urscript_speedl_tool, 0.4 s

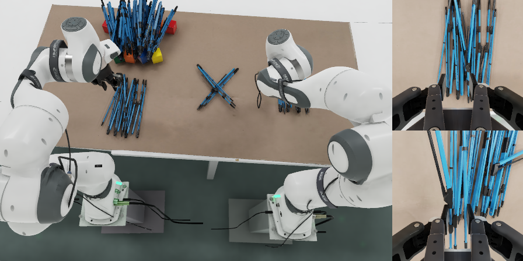R 371 1003 605, 30 95 4, 95 -30 2, 27. L -338 925 561, 0 100 0, 100 0 -8, 38. Camera 1097, 0 93 38, 100 0 0

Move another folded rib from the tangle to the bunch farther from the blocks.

speedl(in_tool([0.035, 0.187, 0.050, 0.09, -0.07, 0.14]), a=5) # right
rq_move(255) # right
speedl(in_tool([0.000, 0.000, 0.000, 0.00, 0.00, 0.00]), a=5) # left
rq_move(148) # left
